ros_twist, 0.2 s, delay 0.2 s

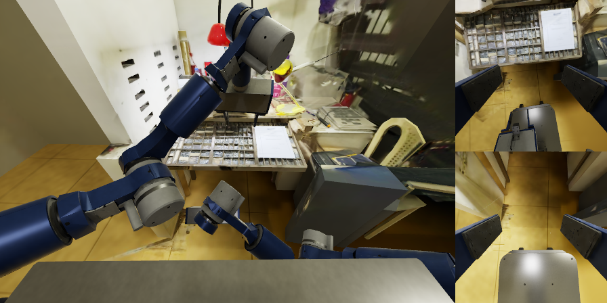R 409 45 -61, 52 0 -86, 0 -100 0, 86. L 580 -48 236, 50 -8 -87, -16 -99 0, 86. Base. Head 0 42. Camera 113 -2 513, 75 0 -66, 0 -100 -1

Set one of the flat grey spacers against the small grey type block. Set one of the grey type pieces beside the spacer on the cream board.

right_twist: {linear: {x: 0.000, y: 0.000, z: 0.000}, angular: {x: 0.00, y: 0.00, z: 0.00}}
right_gripper: {position: 0.086}
left_twist: {linear: {x: 0.000, y: 0.000, z: 0.000}, angular: {x: 0.00, y: 0.00, z: 0.00}}
left_gripper: {position: 0.086}
cmd_vel: {linear: {x: 0.049, y: -0.005}, angular: {z: 0.00}}
head: {pan: 0.00, tilt: 0.00}
